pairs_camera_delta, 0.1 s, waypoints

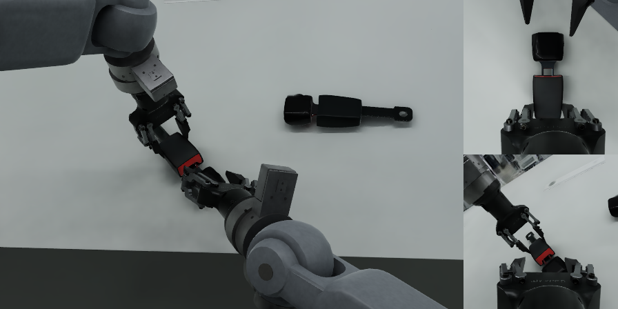R -39 26 942, -34 -33 88, 91 12 40, 69. L -100 -14 1052, 19 57 80, -79 57 -22, 48. Camera 862, -17 -55 -82

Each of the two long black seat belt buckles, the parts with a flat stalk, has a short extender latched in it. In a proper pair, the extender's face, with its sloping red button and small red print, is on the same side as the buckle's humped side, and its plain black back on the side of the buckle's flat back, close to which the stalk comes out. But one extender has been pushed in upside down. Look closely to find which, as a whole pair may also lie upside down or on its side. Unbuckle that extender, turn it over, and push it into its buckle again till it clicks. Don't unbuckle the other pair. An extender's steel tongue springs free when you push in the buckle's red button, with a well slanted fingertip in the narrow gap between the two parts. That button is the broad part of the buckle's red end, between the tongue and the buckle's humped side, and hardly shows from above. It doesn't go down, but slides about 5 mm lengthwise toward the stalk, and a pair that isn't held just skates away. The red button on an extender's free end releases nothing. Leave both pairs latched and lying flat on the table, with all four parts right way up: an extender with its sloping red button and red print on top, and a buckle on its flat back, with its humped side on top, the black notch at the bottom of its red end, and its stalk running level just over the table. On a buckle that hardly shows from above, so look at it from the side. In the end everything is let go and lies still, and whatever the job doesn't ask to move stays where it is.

R: position x=+16 y=+30 z=+9 rotation rx=+12.1 ry=+3.1 rz=-18.7 grip=+1 | L: position x=+0 y=+0 z=+0 rotation rx=+0.3 ry=-0.1 rz=-0.3 grip=-43
